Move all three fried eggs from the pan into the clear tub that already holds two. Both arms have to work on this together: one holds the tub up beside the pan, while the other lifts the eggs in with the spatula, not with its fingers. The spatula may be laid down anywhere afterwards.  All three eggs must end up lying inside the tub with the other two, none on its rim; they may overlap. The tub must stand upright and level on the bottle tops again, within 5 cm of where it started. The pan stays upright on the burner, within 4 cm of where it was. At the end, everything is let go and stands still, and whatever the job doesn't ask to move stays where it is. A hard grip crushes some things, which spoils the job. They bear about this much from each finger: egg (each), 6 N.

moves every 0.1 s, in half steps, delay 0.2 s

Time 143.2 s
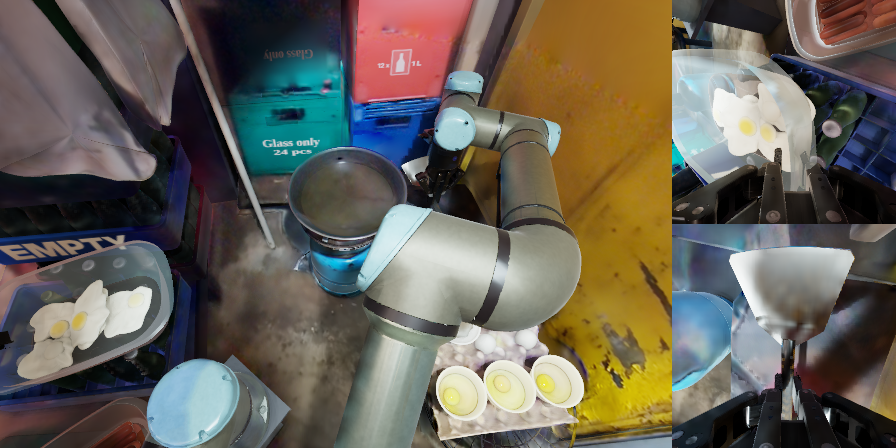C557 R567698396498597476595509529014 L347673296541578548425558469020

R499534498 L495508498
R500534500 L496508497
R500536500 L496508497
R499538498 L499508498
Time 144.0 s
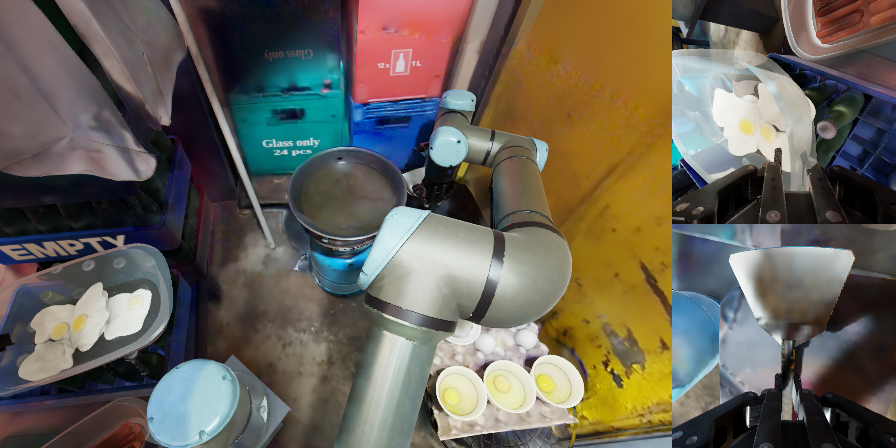C557 R567710396498597476595509529014 L345676296540578548425558469020

R499526498 L499506498
R499524498 L500506500
R499520498 L500506500
R499520498 L502506499
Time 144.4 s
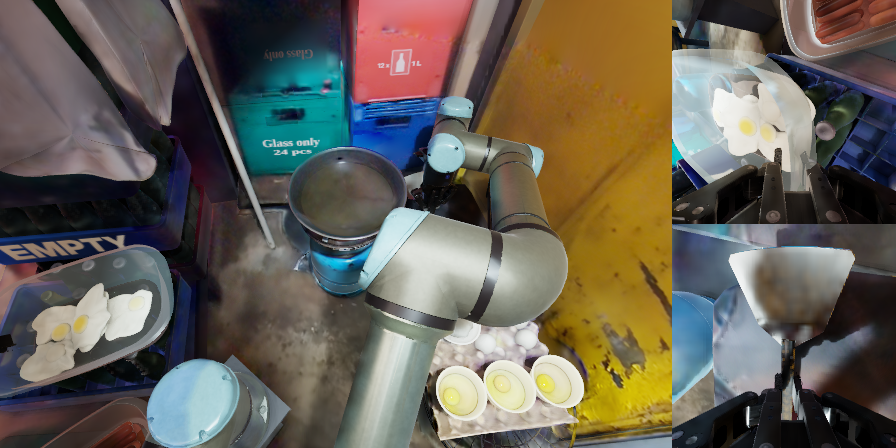C557 R567714396498597476595509529014 L345677296540578548425558469020

R499518498 L502506499
R500520500 L502506499
R500518500 L500506500
R500516500 L502506499
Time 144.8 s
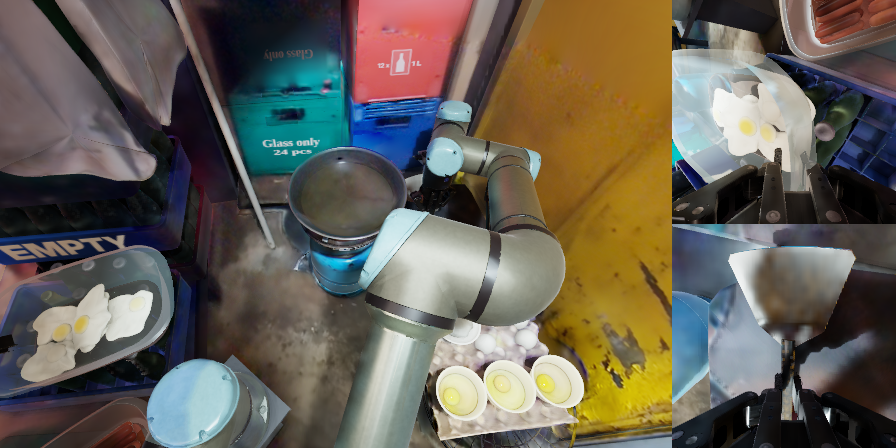C557 R567717396498597476595509529014 L345678296540578548425558469020

R500512500 L502506499
R500512500 L502506499
R500512500 L500506500
R499512498 L500504500
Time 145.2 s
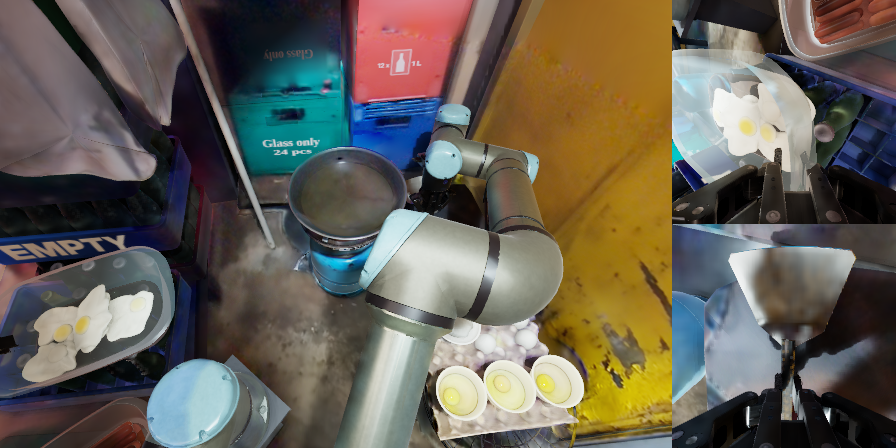C557 R567719396498597476595509529014 L345678296540578548425558469020

R499510498 L502504499
R499510498
R499510498 L502504499
R499510498
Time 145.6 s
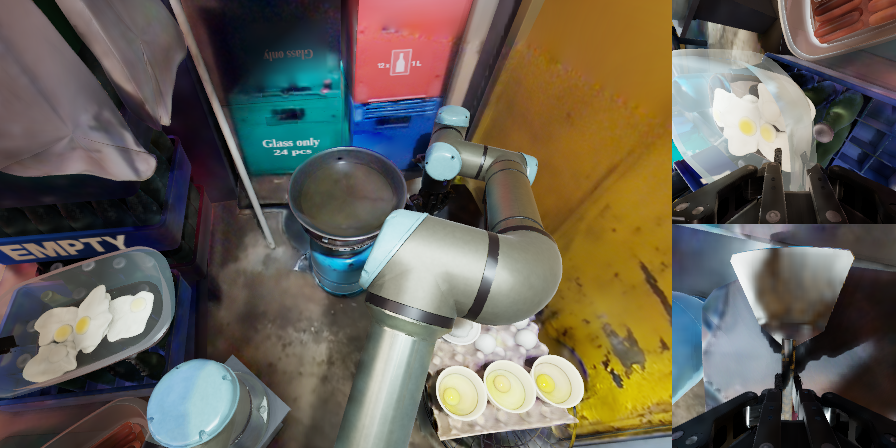C557 R567720396498597476595509529014 L345679296540578548425558469020

R499510498 L500504500
R500512500
R500510500
R500508500 L500502500
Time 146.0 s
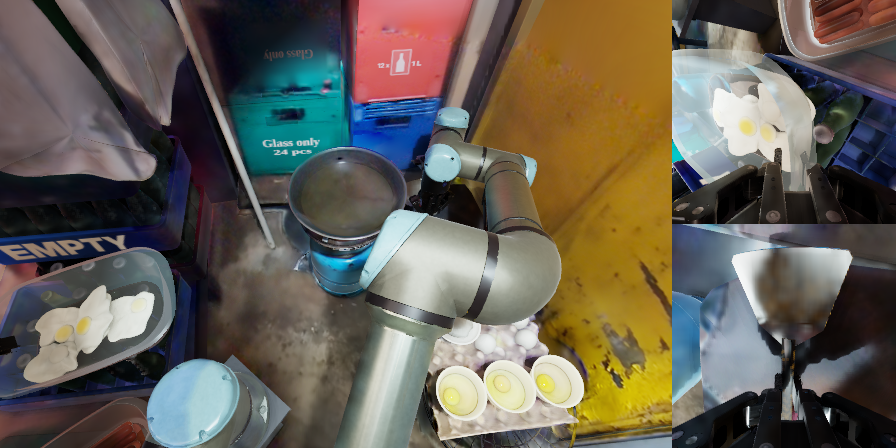C557 R567721396498597476595509529014 L345679296540578548425558469020

R500506500
R500508500 L500504500
R500508500
R500504500
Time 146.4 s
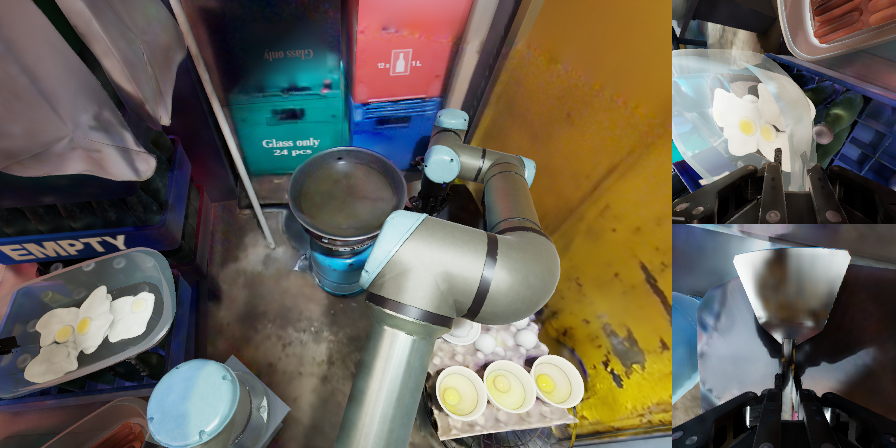C557 R567722396498597476595509529014 L345680296540578548425558469020

hold
hold
hold
R500500500500502500526 L500500500500498500540
R500500500500502500526 L500500500500498500540
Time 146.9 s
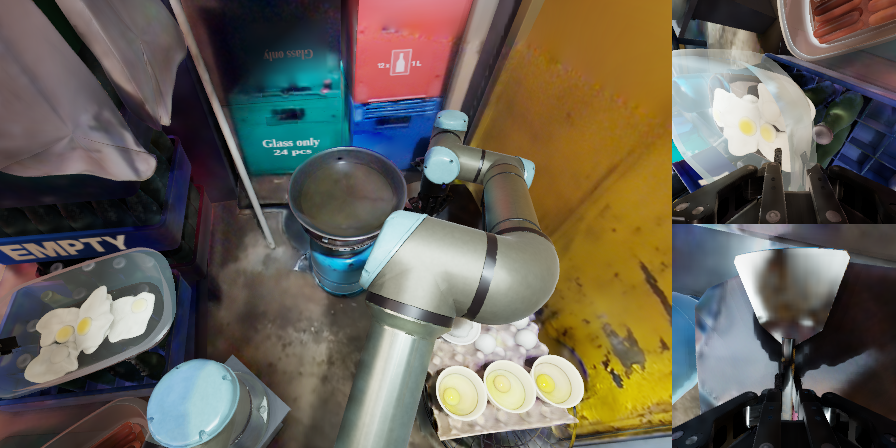C557 R567723396498597476595509529014 L345680296540578548425558469020

R499502498500500500526 L500500500500500500540
R502502499500500500517 L499498498501500502539
R502500499500500500505 L499500498501500502527
L500500500500500500515
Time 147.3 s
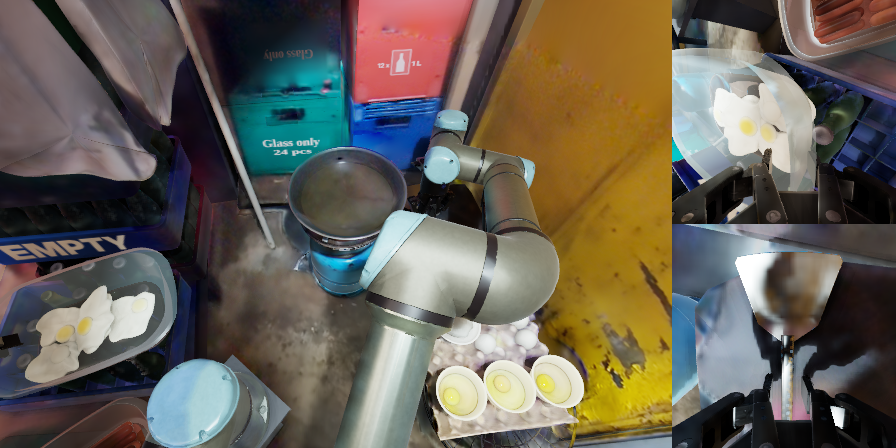C557 R567723396498597476595509529037 L346680296540578548425558468049

hold
hold
hold
hold
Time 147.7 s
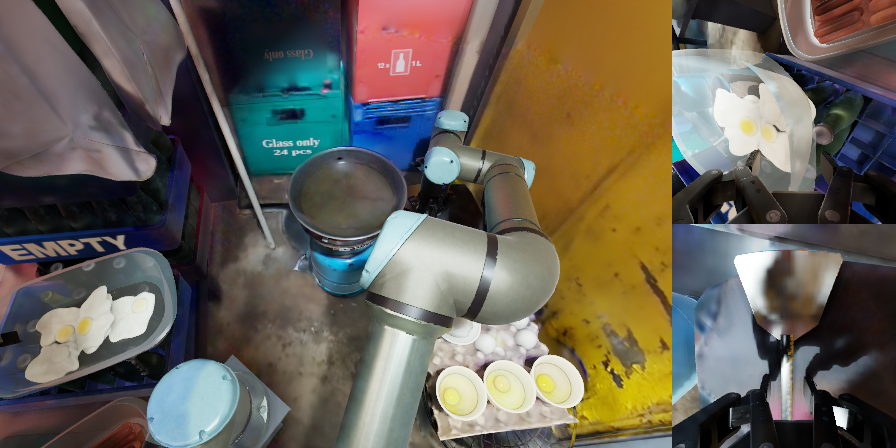C557 R567723396498597476595509529040 L346680296540578548425558468070

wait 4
R499488503 L495490494
R500476504 L489482488
R500466509 L485474483
R501468511 L486474485
R499468512 L486472485
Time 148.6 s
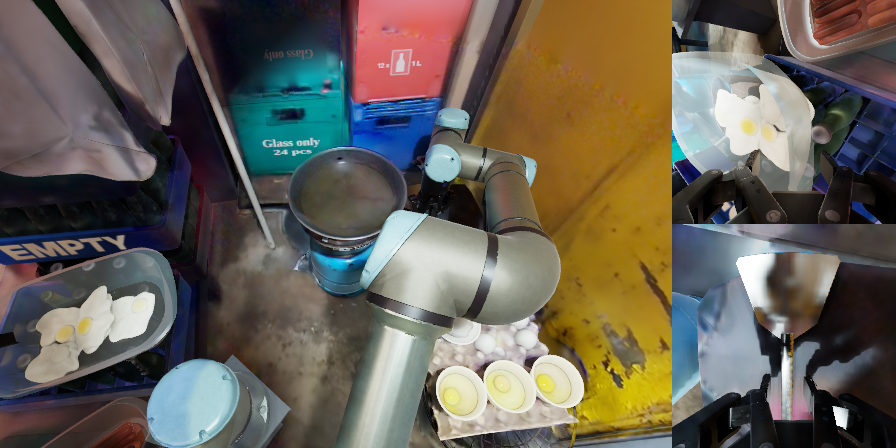C557 R567721396498597475595509529040 L345678295541578548425558469070

R498468510 L486472485
R498464510 L485472483
R498466510 L485472483
R498466510 L485472483
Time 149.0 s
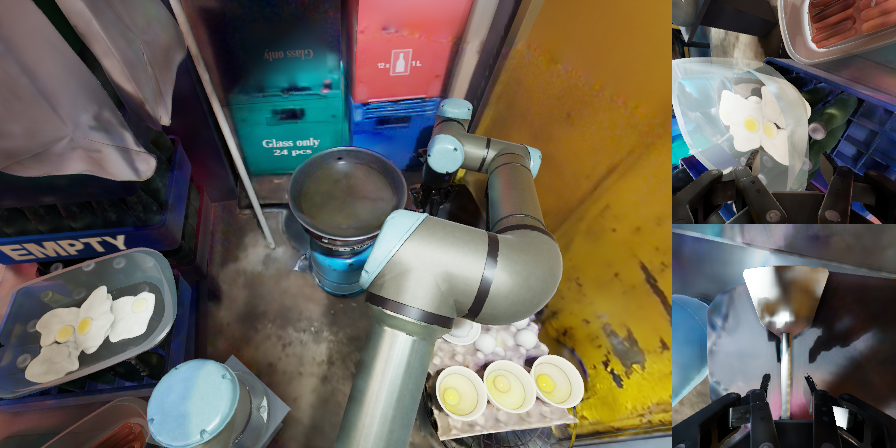C557 R567716398498597475595509529040 L342674292541578548425558469070

R498466510 L486470482
R500468509 L487474484
R498468510 L487474484
R498468510 L486474485
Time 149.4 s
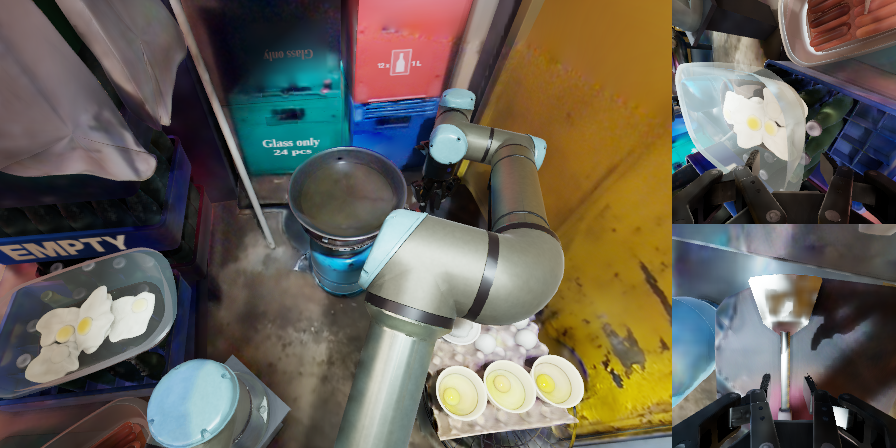C557 R567710399498597475595509529040 L340669289541578548425558469070

R498466510 L485472483
R498468510 L486474485
R498480505 L491484491
R497490504 L495492496
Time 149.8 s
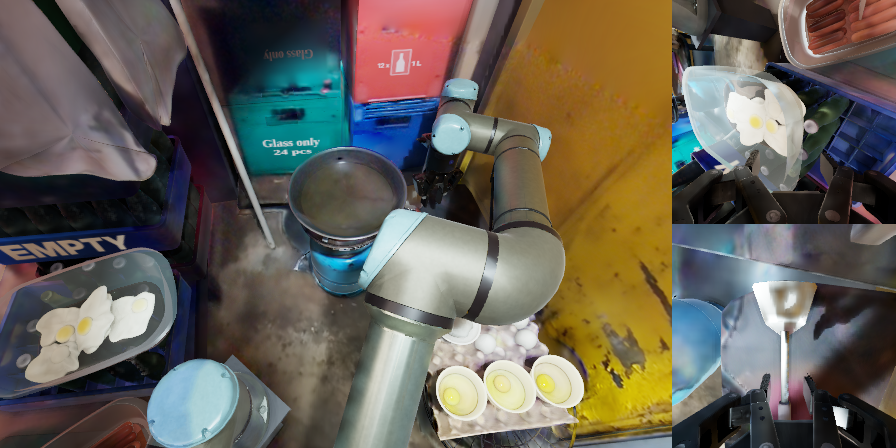C557 R568705401498597475595509529040 L338665287541578548425558469070

hold
hold
hold
hold
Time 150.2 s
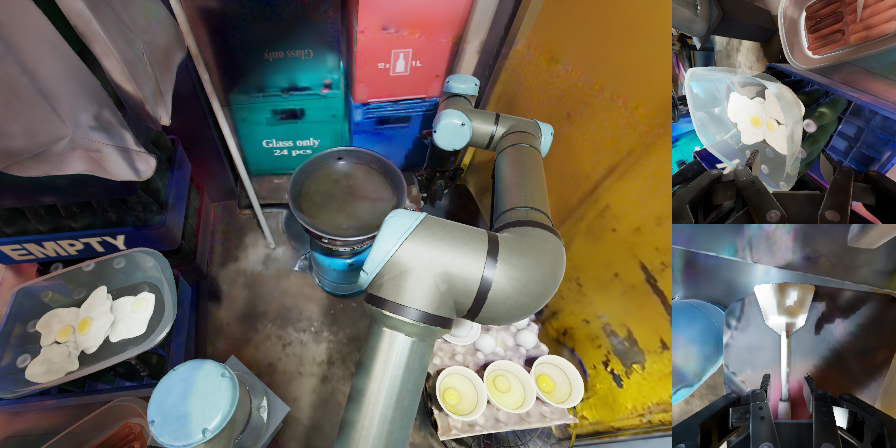C557 R568703401498597475595509529040 L337664286541578548425558469070

hold
hold
hold
hold
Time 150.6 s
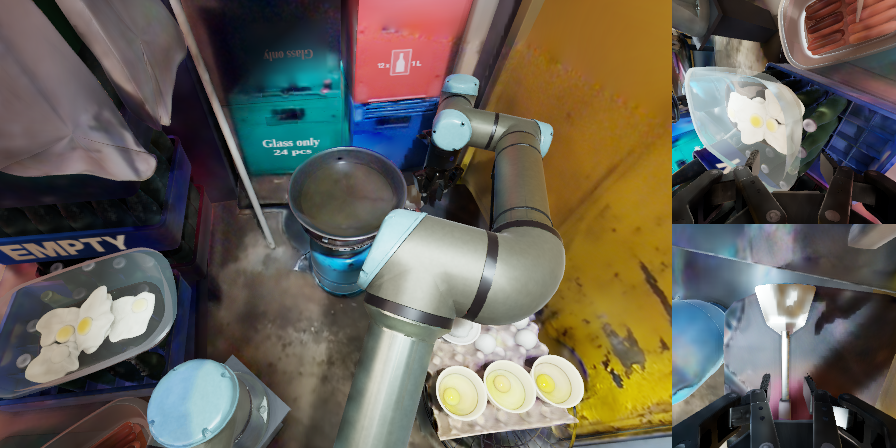C557 R567703401498597475595509529040 L337664286540578548425558469070

hold
hold
hold
hold
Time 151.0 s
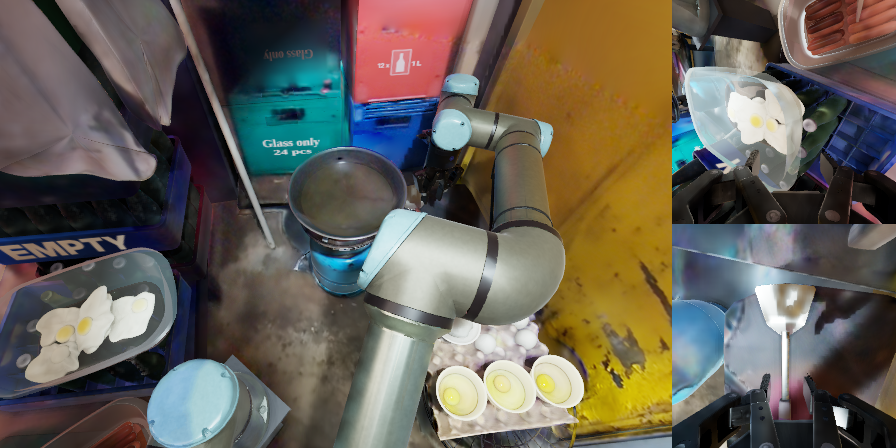C557 R567703401498597476595509529040 L337664286540578548425558469070

hold
hold
hold
hold
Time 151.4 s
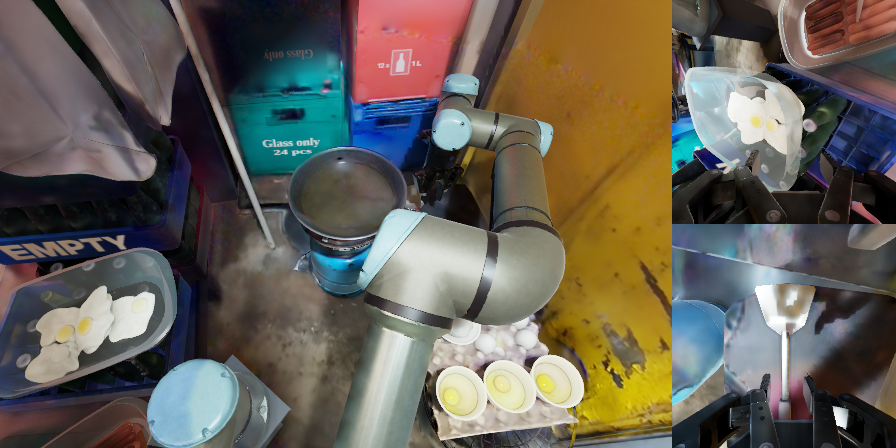C557 R567703401498597476595509529040 L337664286540578548425558469070

done
